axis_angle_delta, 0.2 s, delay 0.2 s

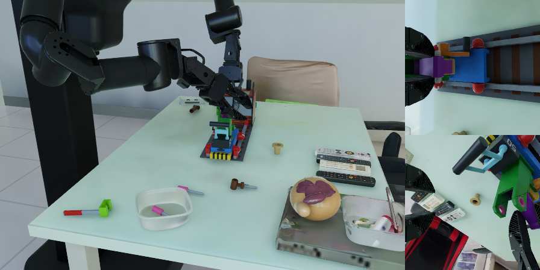R 461 -19 192, 62 45 -63, 32 59 74, 30. L 374 134 137, 3 -40 -92, 100 4 1, 29. Camera 648 -1114 556, -26 89 -37, 96 28 0

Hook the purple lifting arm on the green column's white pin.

right position: 0.0 0.0 0.0; gripper: 3.1
left position: -0.1 0.6 -0.9; rotation: -1.00 0.03 0.08 7.5; gripper: 2.6
